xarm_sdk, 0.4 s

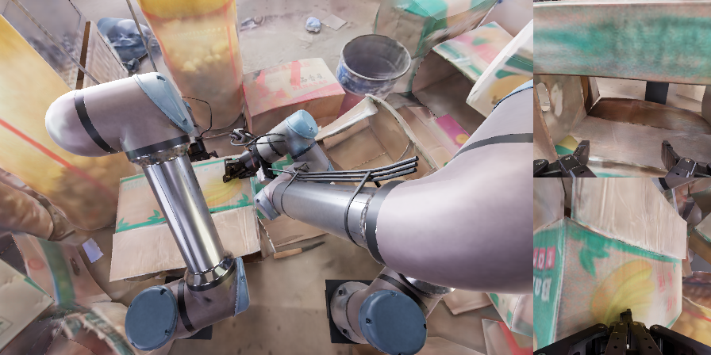R 367 145 317, -16 74 -66, -15 64 75, 0. L 426 257 158, -83 -35 -42, -38 92 -1, 88. Camera 75 0 941, 43 2 -90, 2 -100 -2
right.set_servo_cartesian([366.6, 145.2, 316.8, 131.0, 0.1, -167.3])
right.set_gripper_position(3)
left.set_servo_cartesian([426.5, 256.6, 157.8, -178.5, -64.9, -158.8])
left.set_gripper_position(850)

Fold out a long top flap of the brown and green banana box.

right.set_servo_cartesian([366.6, 145.2, 316.9, 131.1, 0.1, -167.4])
right.set_gripper_position(1)
left.set_servo_cartesian([445.7, 244.6, 199.4, -181.3, -88.6, -147.0])
left.set_gripper_position(849)
